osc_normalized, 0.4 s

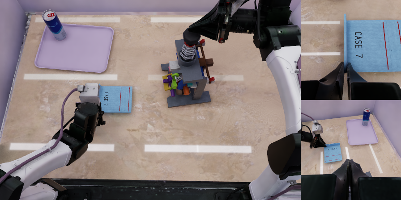R 432 -104 352, 17 98 -10, 98 -18 0, 0. L 313 206 46, 84 1 -54, 1 -100 -1, 4. Camera 1 -10 907, 37 3 -93, 2 -100 -2

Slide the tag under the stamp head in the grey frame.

[0.000, 0.000, 0.000, 0.000, 0.000, 0.000, 1.00, 0.098, -0.247, -0.038, 0.023, 0.035, 0.048, 1.00]
